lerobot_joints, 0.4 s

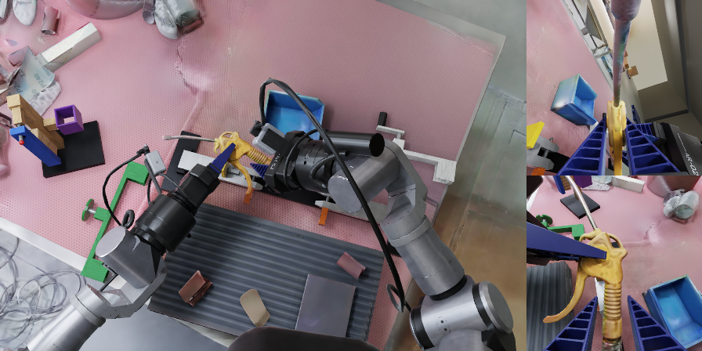R joints -55 -23 30 -85 -61 65 -118, 484 72 178, 28 70 -65, 94 -33 5, 39. L joints -6 39 -23 -111 167 -9 154, 487 132 193, 90 -41 -12, -5 -37 93, 23. Camera 137 17 1105, 31 4 -95, 13 -99 0
{"right_j1.pos": -54.6, "right_j2.pos": -23.4, "right_j3.pos": 30.2, "right_j4.pos": -84.9, "right_j5.pos": -61.0, "right_j6.pos": 65.4, "right_j7.pos": -118.0, "right_grip.pos": 38, "left_j1.pos": -5.8, "left_j2.pos": 39.2, "left_j3.pos": -23.4, "left_j4.pos": -110.6, "left_j5.pos": 167.2, "left_j6.pos": -9.3, "left_j7.pos": 154.4, "left_grip.pos": 22}

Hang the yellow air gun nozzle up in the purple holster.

{"right_j1.pos": -54.0, "right_j2.pos": -25.2, "right_j3.pos": 29.3, "right_j4.pos": -87.4, "right_j5.pos": -61.8, "right_j6.pos": 66.8, "right_j7.pos": -117.2, "right_grip.pos": 38, "left_j1.pos": -5.8, "left_j2.pos": 39.2, "left_j3.pos": -23.4, "left_j4.pos": -110.6, "left_j5.pos": 167.2, "left_j6.pos": -9.3, "left_j7.pos": 154.4, "left_grip.pos": 0}
